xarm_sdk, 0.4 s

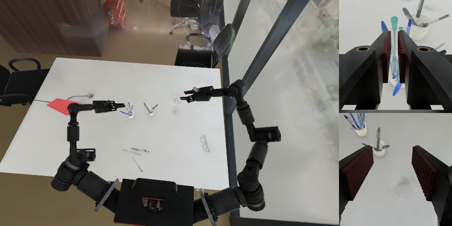R 609 -88 362, 31 68 -67, 91 -43 -1, 47. L 602 376 157, 45 -74 -50, -82 -57 10, 8. Camera -91 -42 1367, 48 3 -88, 10 -99 2
right.set_servo_cartesian([609.3, -88.4, 362.0, -179.0, -48.0, 64.1])
right.set_gripper_position(468)
left.set_servo_cartesian([602.3, 376.2, 156.6, 169.1, -59.3, -45.7])
left.set_gripper_position(78)

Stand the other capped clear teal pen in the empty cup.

right.set_servo_cartesian([611.3, -89.5, 363.7, -178.9, -47.8, 64.0])
right.set_gripper_position(488)
left.set_servo_cartesian([602.4, 376.8, 152.3, 169.3, -59.3, -45.9])
left.set_gripper_position(21)
